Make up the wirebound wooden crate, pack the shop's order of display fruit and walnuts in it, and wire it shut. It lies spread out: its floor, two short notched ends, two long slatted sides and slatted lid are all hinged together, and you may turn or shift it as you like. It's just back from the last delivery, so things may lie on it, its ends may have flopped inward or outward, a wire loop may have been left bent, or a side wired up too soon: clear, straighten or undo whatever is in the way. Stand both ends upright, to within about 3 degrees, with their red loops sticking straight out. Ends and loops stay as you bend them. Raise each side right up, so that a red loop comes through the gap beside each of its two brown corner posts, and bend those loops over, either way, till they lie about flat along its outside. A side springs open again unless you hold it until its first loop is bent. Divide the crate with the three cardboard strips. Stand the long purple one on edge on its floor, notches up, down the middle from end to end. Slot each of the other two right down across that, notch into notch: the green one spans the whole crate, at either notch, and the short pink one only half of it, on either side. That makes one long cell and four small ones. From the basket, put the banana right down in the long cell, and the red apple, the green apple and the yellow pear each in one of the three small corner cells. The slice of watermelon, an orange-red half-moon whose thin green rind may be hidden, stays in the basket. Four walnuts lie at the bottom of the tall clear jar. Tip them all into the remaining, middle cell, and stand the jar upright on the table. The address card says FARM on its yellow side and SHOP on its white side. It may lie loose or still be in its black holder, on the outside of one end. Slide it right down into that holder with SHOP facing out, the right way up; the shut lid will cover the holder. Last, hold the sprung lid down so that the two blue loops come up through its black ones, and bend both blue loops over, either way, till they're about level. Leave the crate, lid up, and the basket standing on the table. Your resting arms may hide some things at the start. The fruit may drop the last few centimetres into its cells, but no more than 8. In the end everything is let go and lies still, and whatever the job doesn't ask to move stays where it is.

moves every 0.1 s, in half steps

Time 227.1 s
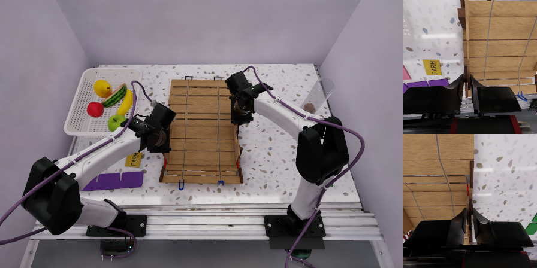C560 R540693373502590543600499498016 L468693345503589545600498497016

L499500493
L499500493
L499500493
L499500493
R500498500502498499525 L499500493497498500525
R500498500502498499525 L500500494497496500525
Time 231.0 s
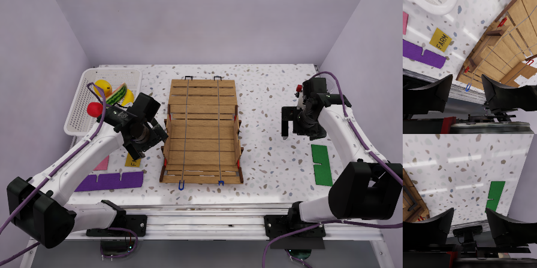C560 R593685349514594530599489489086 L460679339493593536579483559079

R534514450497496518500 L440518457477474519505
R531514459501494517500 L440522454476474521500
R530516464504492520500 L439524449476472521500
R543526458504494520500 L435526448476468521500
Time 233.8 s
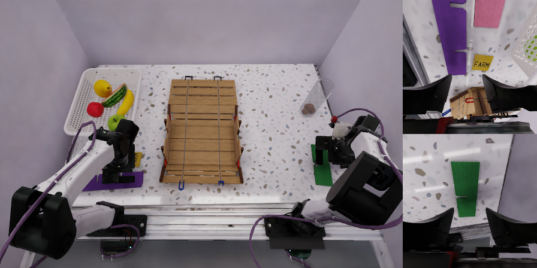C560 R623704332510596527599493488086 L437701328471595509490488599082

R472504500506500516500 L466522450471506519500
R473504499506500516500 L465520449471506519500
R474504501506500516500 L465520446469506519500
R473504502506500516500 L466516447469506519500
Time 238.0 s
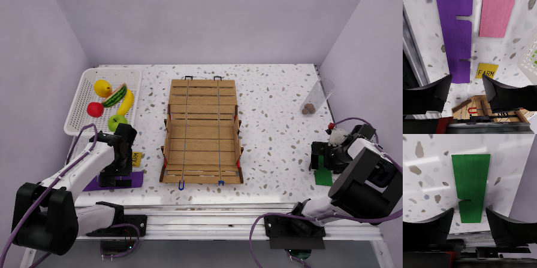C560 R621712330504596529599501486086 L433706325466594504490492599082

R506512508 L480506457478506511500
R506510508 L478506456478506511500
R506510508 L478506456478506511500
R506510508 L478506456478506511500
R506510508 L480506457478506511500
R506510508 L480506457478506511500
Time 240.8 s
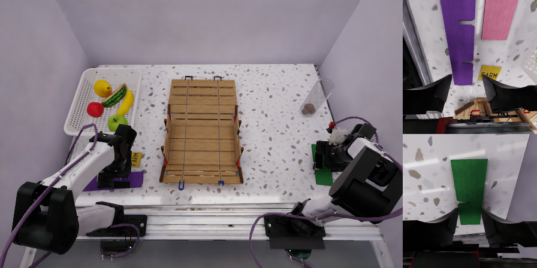C560 R622712332505595531599499486061 L431706323463593502492495600082

R495500494497500503489 L491502476488502505500
R495500494497500503489 L492502478488502505500
R495500494497500503489 L492502478488502505500
R495498494 L492502478488502505500
R495496494 L492502478488502505500
R492482494 L493502480490502503500
R490470495497498503490 L493502480490500503500
R470448499497494503490 L493502480490500503500
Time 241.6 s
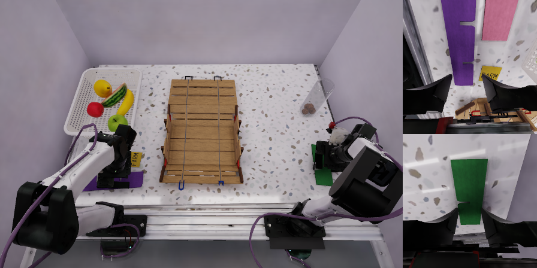C560 R621712331504595530599500486061 L431706323463593501493496600082

R454424505497488500490 L493502480490500503500
R460426508499490498490 L493502480490500503500
R449422511500486497490 L493502480490500503500
R444428508499488498490 L495502481490500503500
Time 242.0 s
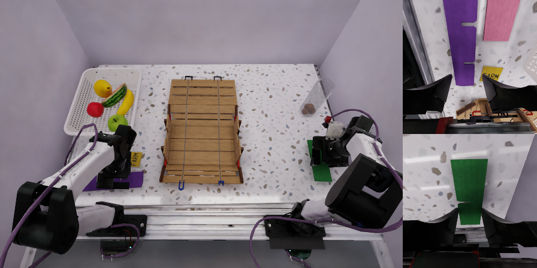C560 R615705333502595530600501493061 L431706322463593500493498600082

R427426507497484500490 L496502485493500504500
R444436505499488498490 L497502490
R446434504499490496490 L499500496
R443438501499490496490
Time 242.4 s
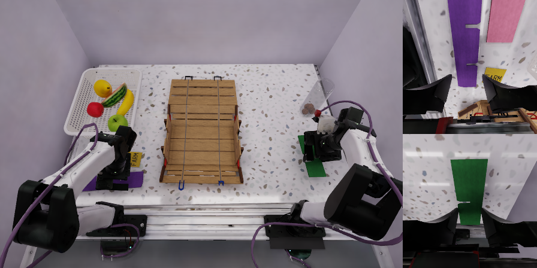C560 R606698335498595530600502502061 L430706320462592497493500600082

R429432505498486494490
R440436506499488496490
R441436505500490494490
R439440502499490496490
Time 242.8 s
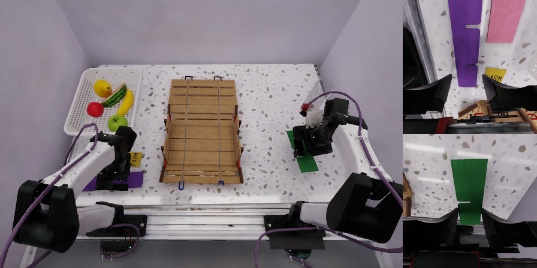C560 R596692338495596529599502512061 L430706320461592497493500600082

R427438504499486496490
R440442503500488494490
R443444504500490494490
R439448502500488494490
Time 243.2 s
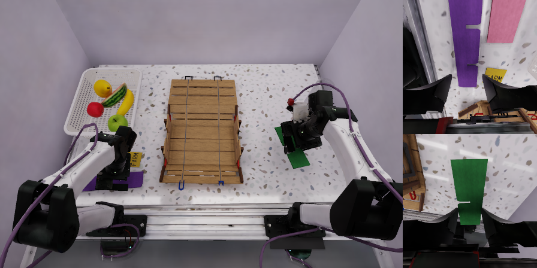C560 R585686340492596528598501521061 L430706320461592497493500600082

R426446505500484494490
R439456505500488494490
R441462505498488494490
R439468505498488494490
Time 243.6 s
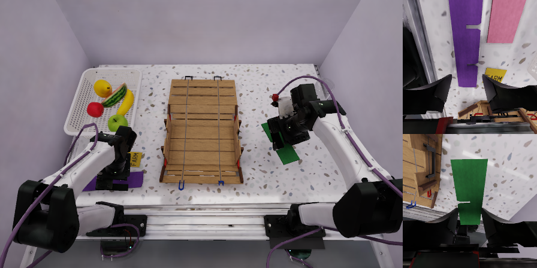C560 R574682342489595528595501532061 L430706320461592497492500600082

R425464511498484494490
R438466507500488494490
R440468509500488494490
R438472507500488494490
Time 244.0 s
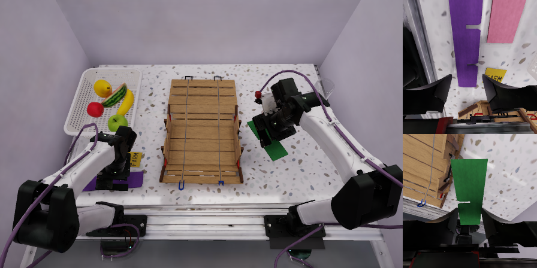C560 R562679345487596526591501541061 L430706320461592497492500600082

R424472512502482493490
R437474509503486495490
R437478509503486495490
R437480512502486496490 L500500500
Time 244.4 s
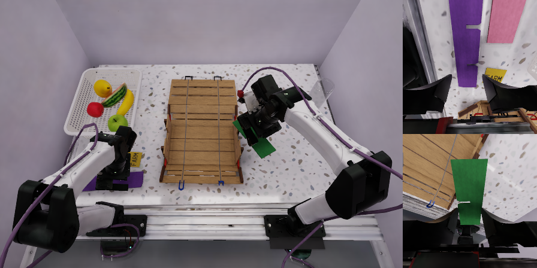C560 R551678347485596524586501550061 L430706320461592497492500600082

R423480518503482495490 L500502500
R435482513503484495490
R435486510505484496490 L500504500
R435488513505484496490 L500506500
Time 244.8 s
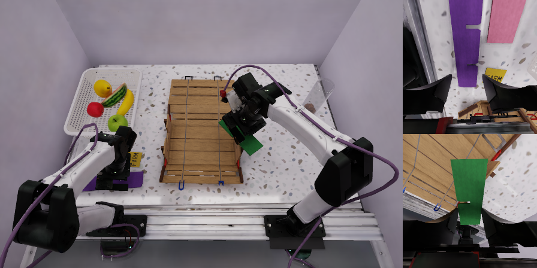C560 R540679349483596522581501559061 L430706320461592497492500600082

R420488517506480498490 L500510500
R433490514506484498490 L500510500
R434496511506484498490 L500514500
R432498515507482499490 L501518502
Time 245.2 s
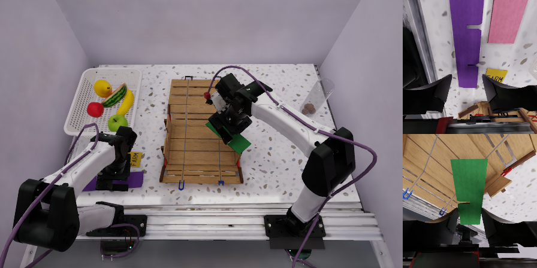C560 R529681351482597519575501566061 L430707320461592496492501600082

R416500524507478499490 L500520503
R433498520508482501490 L501518504
R439512517510482499490 L502518506
R448524515510482499490 L502520506
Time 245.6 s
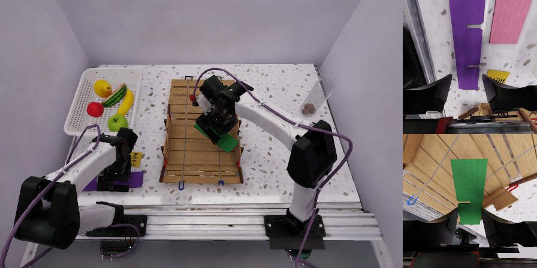C560 R519686353481597518570501572061 L430709319461592495492502600082

R446526517510482499490 L501520504
R453544516508484501490 L501518504
R462544514508488501490 L501516507
R473534515511490504490 L501514507
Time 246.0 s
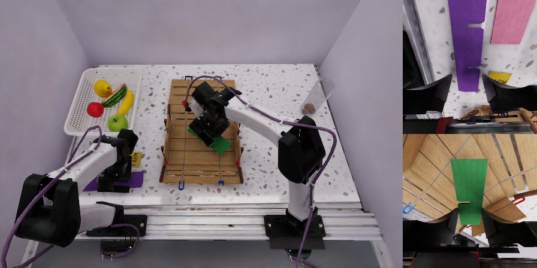C560 R514694355480597517566500575061 L430711319461592495492502600082

R482534507508492501490 L502512506
R487534503508494501490 L501508504
R488528502507494499490 L501508504
R490518501507494499490 L501506502
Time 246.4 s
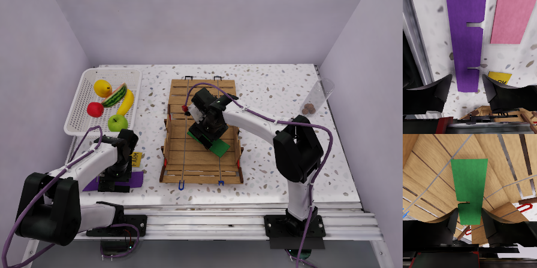C560 R513700355480596518566500576061 L430711320461592496492501600082

R490512503506494500490 L501506502
R491510502506494500490 L501506502
R492512499504494499490 L501506502
R493512498504494499490 L501506502
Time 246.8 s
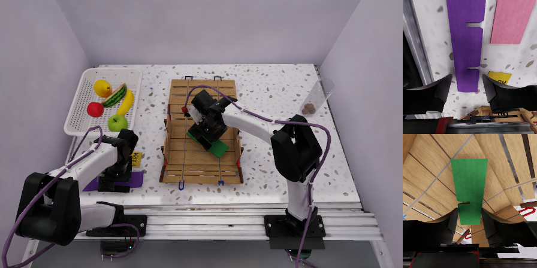C560 R512703356479596519565500576061 L430711320461592496492501600082

R495512497504496499490 L501506502
R495510497504496499490 L501506502
R495504497504494499490 L501506502
R493498498504494499490 L500504503
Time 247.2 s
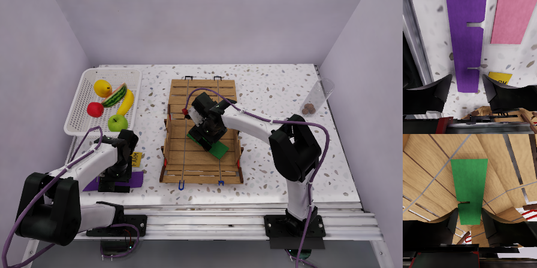C560 R512705356479596519565500576061 L430712320461592496492501600082

R493496498503496497490
R495496497503496497490
R495494497503496497490
R495492497503496497490
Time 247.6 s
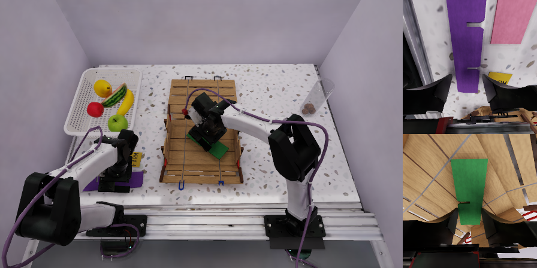C560 R512706356479596519565500576061 L430712320461592496492501600082

R495490497503496497490
R495492497503496497490
R495490497503494497490
R495490497503494497490
R495490497504496499490
R495490497504496499490
R495490497503496497490
R495490497503496497490
R496490495503496497490
R496490495503496497490
R495490497503496497490
R496490495503496497490
R496490495503496497490
R496490495503496497490
R496490495503496497490
R496490495503496497490
R496490495503496497490
R499490498
R501492502
